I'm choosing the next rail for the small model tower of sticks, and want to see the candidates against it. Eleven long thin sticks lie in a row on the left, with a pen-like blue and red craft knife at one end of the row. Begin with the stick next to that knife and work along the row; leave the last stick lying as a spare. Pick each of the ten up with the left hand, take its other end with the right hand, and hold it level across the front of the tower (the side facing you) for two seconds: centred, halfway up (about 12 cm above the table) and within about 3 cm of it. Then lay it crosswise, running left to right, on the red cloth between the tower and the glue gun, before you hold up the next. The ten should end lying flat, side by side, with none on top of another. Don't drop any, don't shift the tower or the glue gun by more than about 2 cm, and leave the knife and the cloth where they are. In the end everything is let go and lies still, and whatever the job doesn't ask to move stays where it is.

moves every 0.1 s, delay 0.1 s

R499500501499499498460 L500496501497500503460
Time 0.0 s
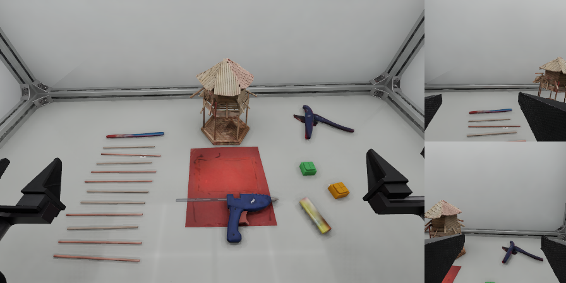C546 R573563305499503600600501501088 L427565304503501600600498497089

R497498501498498496460 L499492501495500505460
R493497503496496493460 L500484504490501511460
R490494504495494490475 L500478505486503515470
R487494506493491487487 L499474510485504516482
R485494508492490485500 L498471513485504516494
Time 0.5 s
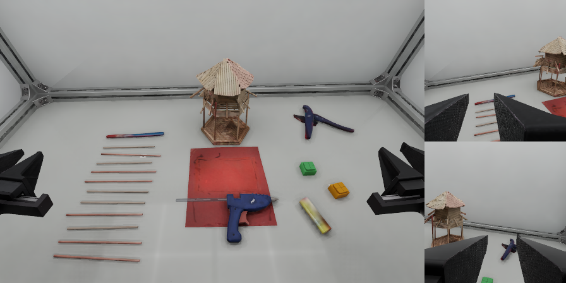C546 R569562307491512599598483511031 L427559307505526597597521490025

R486495511492489485500 L498474517485506516500
R484496513491488485500 L498476520485507516500
R486497514492489485500 L497480523485507515500
R484498515492488486500 L498482526485508514500
R484500516493487487500 L497486529485510513500
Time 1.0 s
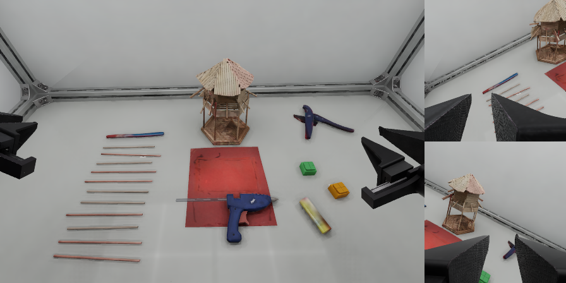C546 R563560312479526594587461530031 L427553317506552585587540469025

R484501518493486487500 L497489531485511512500
R485503519494486487500 L495494532486511511500
R485504520494486488500 L496498533486512511500
R484506520494485488500 L494504534486512510500
R484507521495485489500 L494508535486513509500
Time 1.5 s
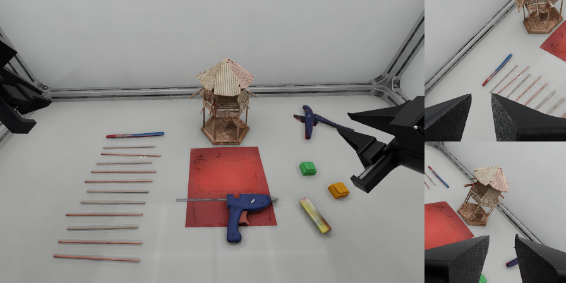C546 R554561322463541583562445555031 L425554334511577563564543437025

R484509522496485490500 L494513535486514507500
R484511522496485490500 L494517534486514506500
R484513522496484491500 L493523533486514505500
R483515522496484492500 L493527532487515504500
R484517522497484492500 L492534529487516503500
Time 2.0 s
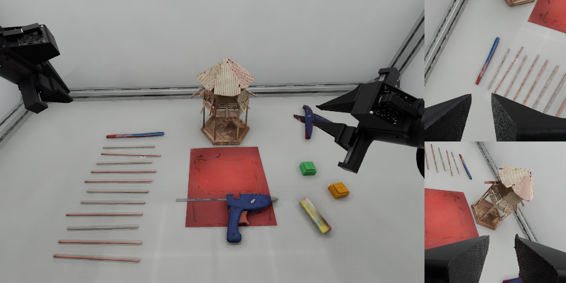C546 R547566331450551569534438571031 L423568349516592537538528412025

R484519522498484493500 L492538526487516502500
R485520521498485494500 L493545523487515500500
R485521519498485495500 L493549521488515499500
R487519516498487496500 L494553515489515498500
R489518515498489497500 L494555511489514498500
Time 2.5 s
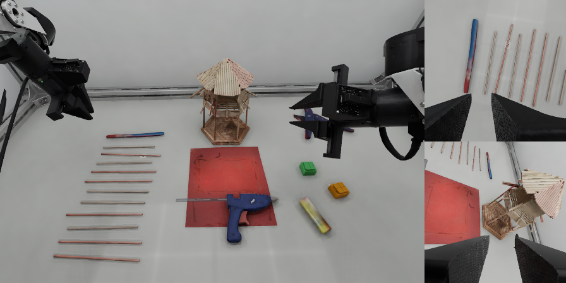C546 R541574339441557556510436576031 L421591357523597512513509401025

R491515512499491498500 L495547505492510498500
R492512509500493499500 L497539503495506498500
R494508506500495500500 L498524501498503499500
R496505505500496500500 L498515501
R498501504 L498507500
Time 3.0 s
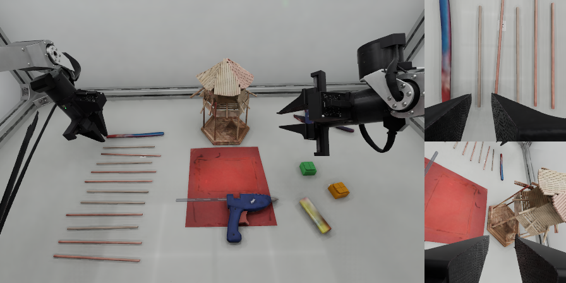C546 R538579343436559549500436577031 L420608359525597500502499400025

R499499502 L498503499
R499498501
R499498501
R499498501
R499498501
R499498500
hold
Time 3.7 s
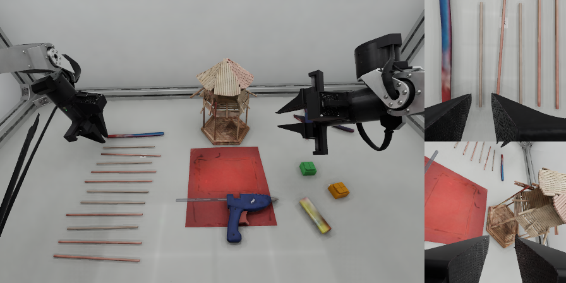C546 R538579343436559549499436577031 L420609358525597500502499400025

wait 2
L501502500
L503505501
L504507501
L504508501
L505507501
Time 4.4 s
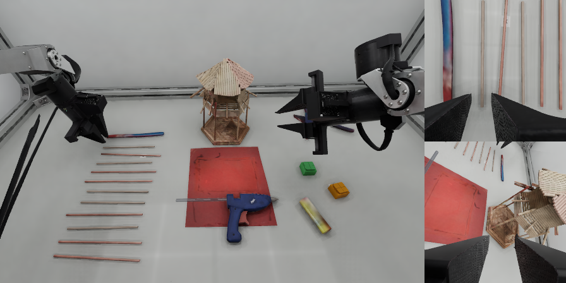C546 R538579343436559549499436577031 L420610359525597501502501400025

L504508500
L502508500
L502508499
L502508499
L502508499
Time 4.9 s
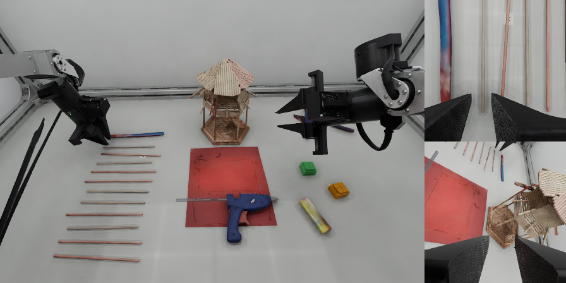C546 R538579343436559549499436577031 L421613359525597501501501400025

L501507499
L502506499
L502505499
L502505500
L501505500
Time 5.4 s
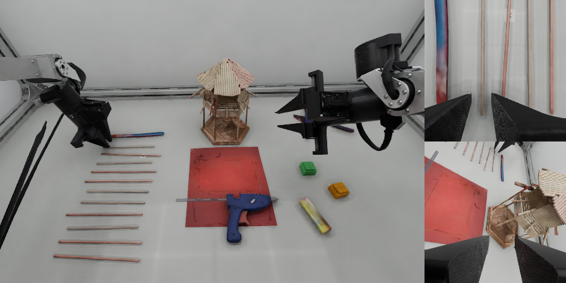C546 R538579343436559549499436577031 L421615359525597501501501400025

L502506499
L502505499
L501505499
L501504500
L502505500
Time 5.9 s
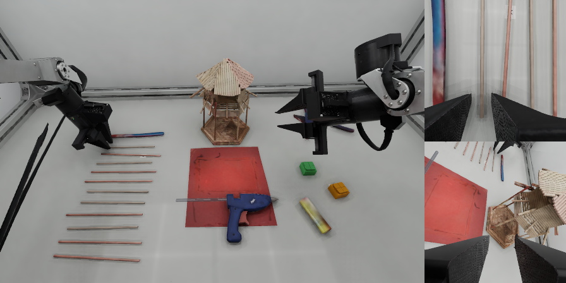C546 R538579343436559549499436577031 L421617359525597501501500400025

L502505500
L502505499
L502505499
L502505499
L502505499
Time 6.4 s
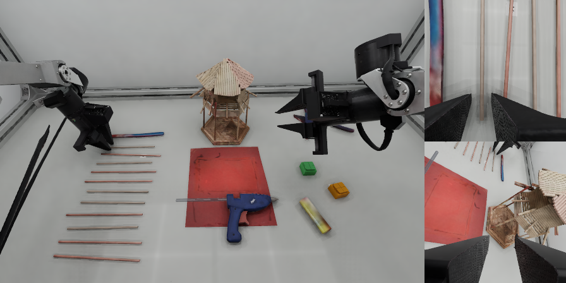C546 R538579343436559549499436577031 L421619359525597501501501400025

L501505499
L500500500
hold
hold
hold
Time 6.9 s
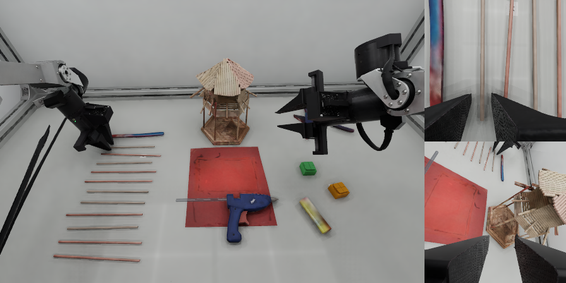C546 R538579343436559549499436577031 L421619359525597501501501400025

hold
L501503499
L500504499
L500505499
L500505500
L500506500
L500500500
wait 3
L500502499500500500475
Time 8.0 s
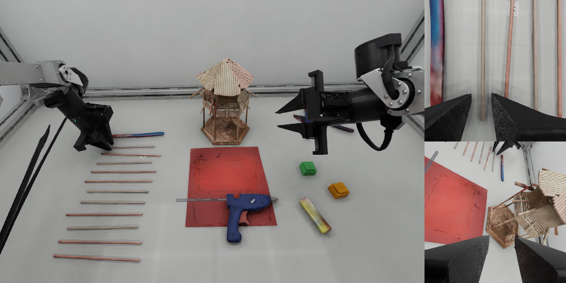C546 R538579343436559549499436577031 L421619360526597501502500400025

L500502498500500500475
L500501498500500500489
L500501498
L502491498
L503480498
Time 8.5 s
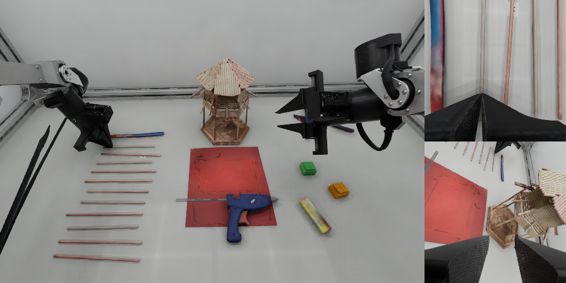C546 R538579343436559549499436577031 L421619359526597501502500400003

L519464495
L534450494
L548453492507502501498
L551464490510502500498
L550479487513501500498
